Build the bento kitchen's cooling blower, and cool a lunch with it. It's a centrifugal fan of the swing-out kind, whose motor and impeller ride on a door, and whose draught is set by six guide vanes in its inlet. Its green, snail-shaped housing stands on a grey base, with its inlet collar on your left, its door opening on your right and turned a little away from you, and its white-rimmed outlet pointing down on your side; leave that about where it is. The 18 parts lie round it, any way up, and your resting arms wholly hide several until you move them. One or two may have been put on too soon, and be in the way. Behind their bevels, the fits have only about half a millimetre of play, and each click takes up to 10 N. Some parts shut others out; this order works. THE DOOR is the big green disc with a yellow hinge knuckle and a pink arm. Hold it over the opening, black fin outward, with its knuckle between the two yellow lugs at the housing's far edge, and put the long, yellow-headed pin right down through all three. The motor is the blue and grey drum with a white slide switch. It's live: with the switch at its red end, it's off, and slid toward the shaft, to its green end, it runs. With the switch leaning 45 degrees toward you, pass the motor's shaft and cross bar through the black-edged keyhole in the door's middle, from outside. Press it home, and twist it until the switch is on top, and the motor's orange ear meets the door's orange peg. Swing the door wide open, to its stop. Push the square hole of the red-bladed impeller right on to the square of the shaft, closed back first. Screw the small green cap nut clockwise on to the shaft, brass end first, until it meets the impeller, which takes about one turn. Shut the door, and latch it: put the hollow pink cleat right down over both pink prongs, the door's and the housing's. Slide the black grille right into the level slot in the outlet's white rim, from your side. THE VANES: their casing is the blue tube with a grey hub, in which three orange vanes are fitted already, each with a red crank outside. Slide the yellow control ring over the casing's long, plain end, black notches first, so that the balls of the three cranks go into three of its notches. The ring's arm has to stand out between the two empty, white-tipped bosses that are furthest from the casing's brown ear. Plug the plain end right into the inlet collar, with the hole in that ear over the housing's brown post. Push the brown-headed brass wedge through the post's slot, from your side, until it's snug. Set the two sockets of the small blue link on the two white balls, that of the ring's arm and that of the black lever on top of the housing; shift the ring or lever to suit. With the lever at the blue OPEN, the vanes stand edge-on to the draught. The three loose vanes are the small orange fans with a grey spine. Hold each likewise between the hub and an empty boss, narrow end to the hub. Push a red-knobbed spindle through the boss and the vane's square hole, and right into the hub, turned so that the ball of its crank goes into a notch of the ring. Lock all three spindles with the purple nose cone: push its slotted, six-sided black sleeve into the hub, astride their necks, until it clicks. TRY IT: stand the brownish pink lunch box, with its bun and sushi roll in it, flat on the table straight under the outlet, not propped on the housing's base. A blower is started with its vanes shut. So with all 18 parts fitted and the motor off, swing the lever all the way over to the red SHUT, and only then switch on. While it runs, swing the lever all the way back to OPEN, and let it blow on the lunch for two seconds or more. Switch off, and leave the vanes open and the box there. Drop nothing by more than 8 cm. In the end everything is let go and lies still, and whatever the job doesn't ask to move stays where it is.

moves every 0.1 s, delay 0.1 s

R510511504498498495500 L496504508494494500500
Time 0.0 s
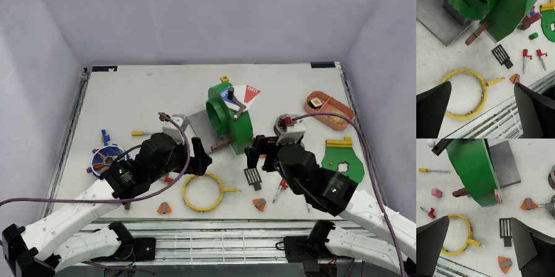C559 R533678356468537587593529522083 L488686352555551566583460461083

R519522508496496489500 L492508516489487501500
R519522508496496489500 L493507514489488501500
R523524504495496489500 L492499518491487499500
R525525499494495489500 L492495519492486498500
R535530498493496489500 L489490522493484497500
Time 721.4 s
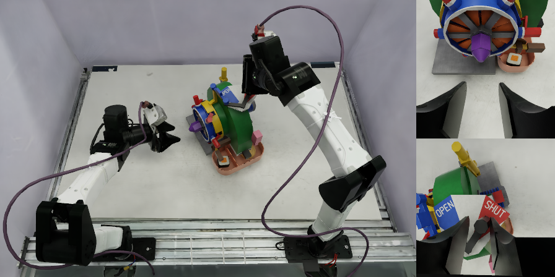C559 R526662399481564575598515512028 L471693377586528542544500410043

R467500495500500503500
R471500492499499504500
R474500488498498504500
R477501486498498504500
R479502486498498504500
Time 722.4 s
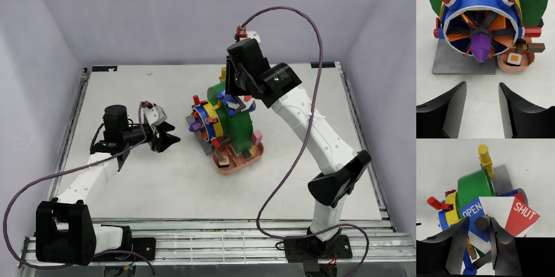C559 R515661398481562576598515512028 L471693377586528542544500410043

R486503489498498503500
R489503491498499502500
R491503492498499502500
R491503493498499502500
R491503492498499502500
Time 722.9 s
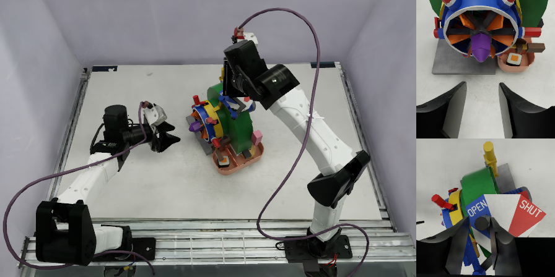C559 R513661397480562576598516513028 L471693377586528542544500410043

R491503492498499502500
R492503493498499502500
R495503495
R497502497
R497502497
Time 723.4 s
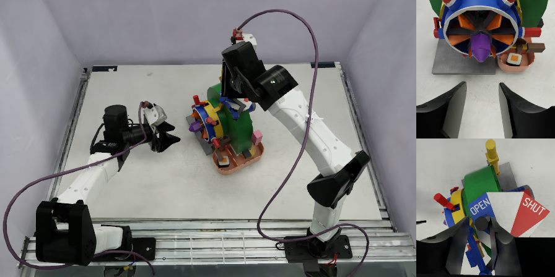C559 R512661396480562576598516512028 L471693377586528542544500410043

R497502497
R497503497
R497502497
R497502497
R497502497
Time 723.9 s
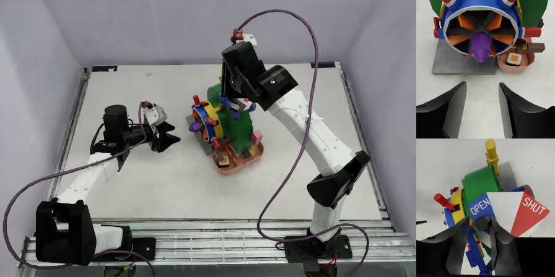C559 R512661396480562576598517512028 L471693377586528542544500410043

R497502497
R497502497
R497502497
R497502497
R497502497
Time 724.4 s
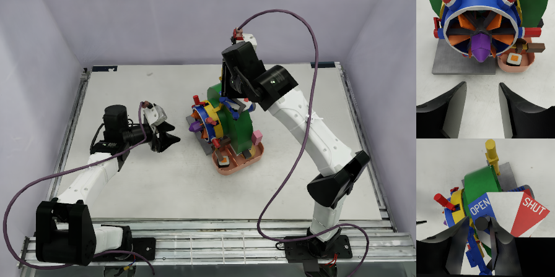C559 R512661396480562576598517512028 L471693377586528542544500410043

R497502497
R497502497
R497502497
R497502497
R497502497
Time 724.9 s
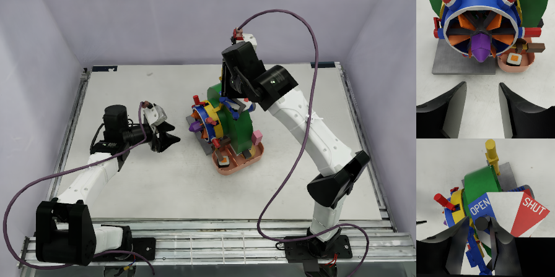C559 R512661396480562576598517512028 L471693377586528542544500410043

R497502497
R497502497
R497502497
R497502497
R497502497
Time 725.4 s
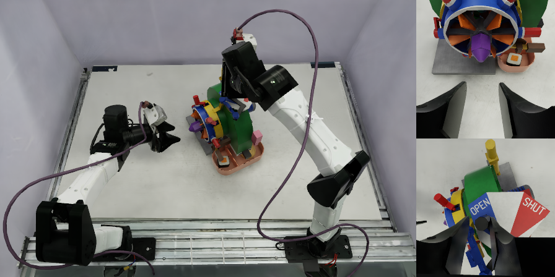C559 R512661396480562576598517512028 L471693377586528542544500410043

R497502497
R497502497
R497502497
R497502497
R497502497
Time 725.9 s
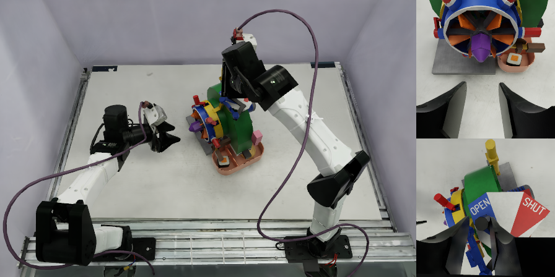C559 R512661396480562576598517512028 L471693377586528542544500410043

R497502497
R497502497
R497502497
R497502497
R497502497
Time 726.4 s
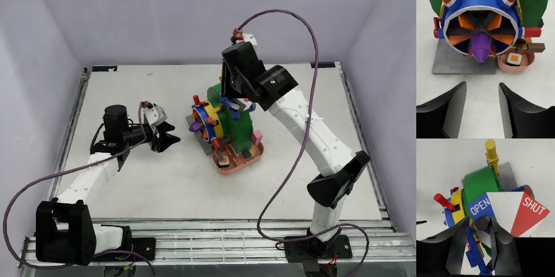C559 R512661396480562576598517512028 L471693377586528542544500410043

R497502497
R497502497
R497502497
R497502497
R497502497
R497502497
R497502497
R497502497
R497502497
R497502497
R497502497
R497502497
R497502497
R497502497
R497502497
R497502497
R497502497
R497502497
R497502497
R497502497
R497502497
R497502497
R497502497
R497502497
R497502497
R497502497
R497502497
R497502497
R497502497
R497502497
R497502497
R497502497
R497502497
R497502497
R503503498499500499505
R509504499499501497505
R508497497498500497500
R510487497498500497500
R507475499500500499500
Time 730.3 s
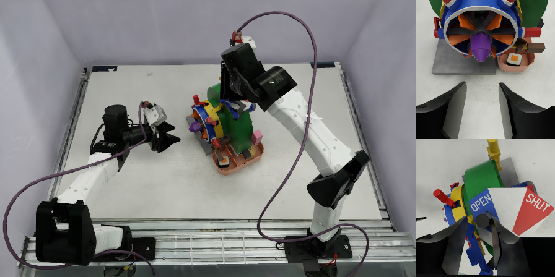C559 R512662394479565573598517513032 L471693377586528542544500410043

R504469504502500501500
R511472508501500507500
R519476512500501513500
R533487513500502515506
R543488516502504517506
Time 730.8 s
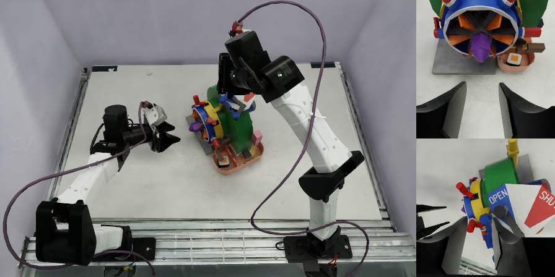C559 R509655391467566568594528518033 L471693377586528542544500410043

R544484513508503520511
R537474513514502523507
R533476514518501523510
R531478516521500523506
R531483517523499521509
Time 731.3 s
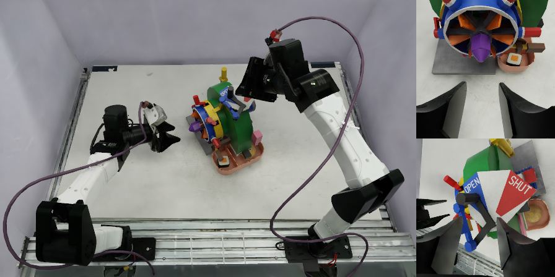C559 R523660389454560565585550514047 L471693377586528542544500410043

R532484516526499520505
R532484515529498518508
R531484513532498516506
R530485512534498513509
R530486512535499511506
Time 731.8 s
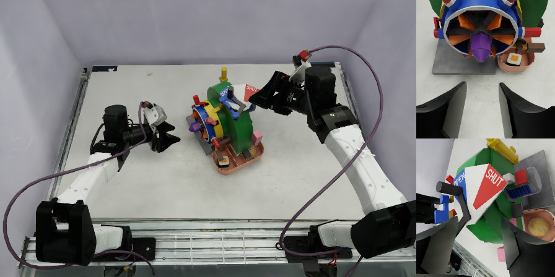C559 R533667388439538570570567525059 L471693377586528542544500410043

R528487512535500508508
R528488512535501506506
R526488513535502503509
R526489514535503502506
R524489516535505501509
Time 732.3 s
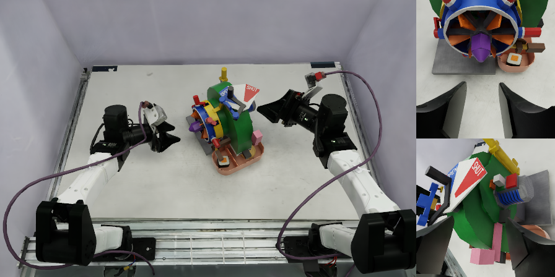C559 R539675387432513572560566545071 L471693377586528542544500410043

R523492518533507500507
R520497522530509500506
R519499525529511500500
R515504531525514501500
R511508534522516502500
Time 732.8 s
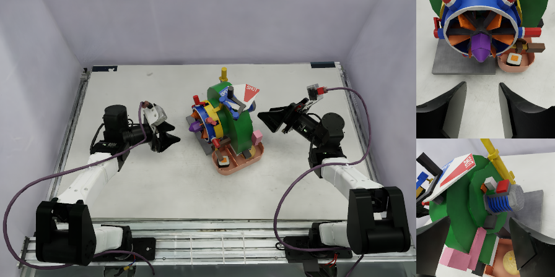C559 R541682390430494571557556560079 L471693377586528542544500410043

R510502531519516502500
R505498531515515502500
R506493530513515502500
R505494531510515501500
R505495532508515501500
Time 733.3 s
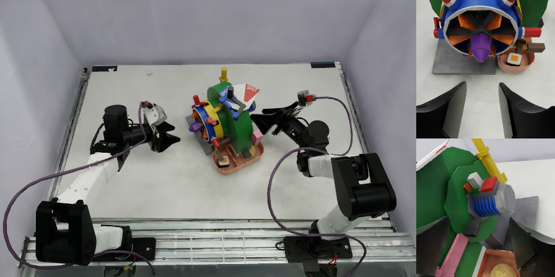C559 R536692395433488573558553562079 L471693377586528542544500410043

R511488530509514501500
R508483527510512500500
R506481524509510499500
R505480523509510499500
R505482522508509499500
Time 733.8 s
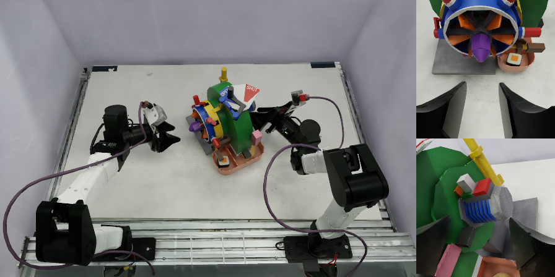C559 R533693399436487575559554560079 L471693377586528542544500410043

R505487521507509499500
R503489521506508498500
R501489520506507498500
R502489518506506498500
R504490516506506498500
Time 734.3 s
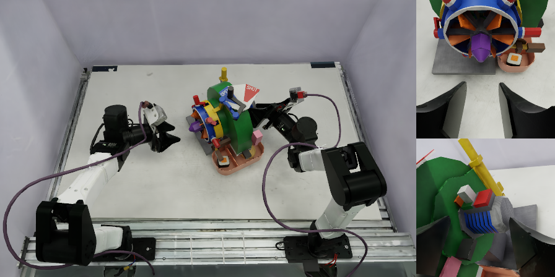C559 R532692402438486577560554559079 L471693377586528542544500410043

R505491514506505498500
R505491513506505498500
R505491512506505498500
R505491512506505498500
R505491511506505498500
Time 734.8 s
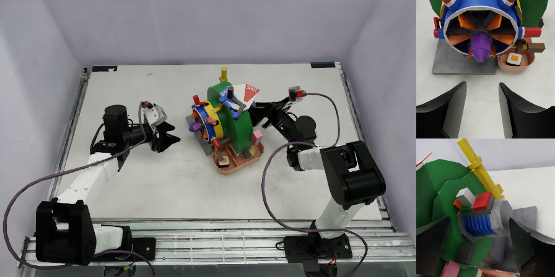C559 R531691403438485577561553559079 L471693377586528542544500410043

R506492509505505498500
R506494506503504499500
R506496504502503500500
R507497504501503501500
R506497503
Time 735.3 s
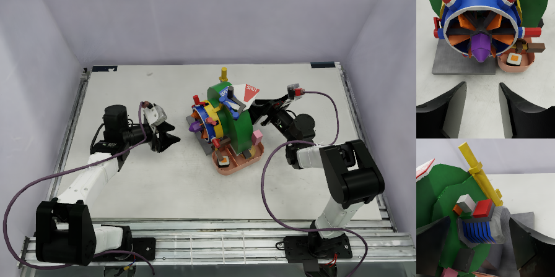C559 R531690405439484577563550560079 L471693377586528542544500410043

R504497502
R503498501
R502499501
R502499500
hold
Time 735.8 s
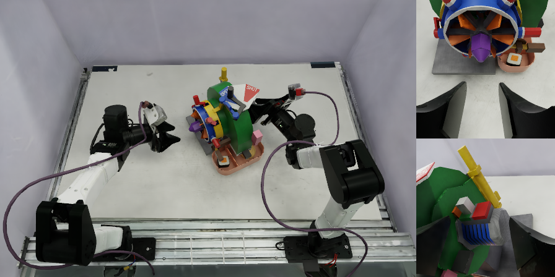C559 R531689405440483578563549560079 L471693377586528542544500410043

hold
hold
hold
hold
hold
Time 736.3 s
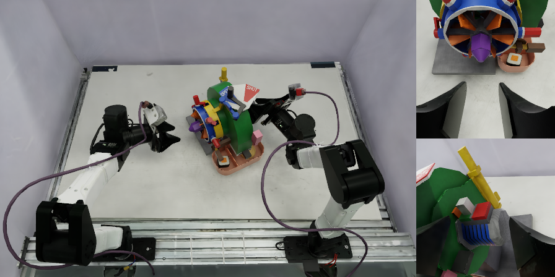C559 R531689405440483578563549560079 L471693377586528542544500410043

hold
hold
hold
hold
hold
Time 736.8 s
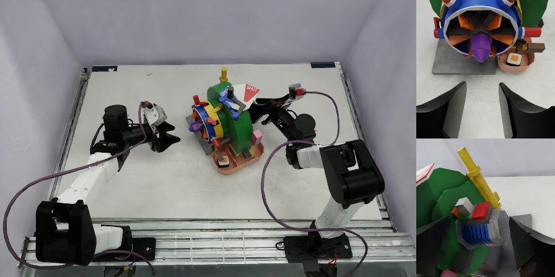C559 R532689405440483578563549559079 L471693377586528542544500410043

hold
hold
hold
hold
hold
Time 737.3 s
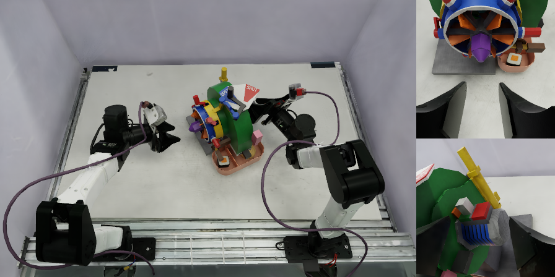C559 R532689405440483578563550559079 L471693377586528542544500410043

hold
hold
hold
hold
hold
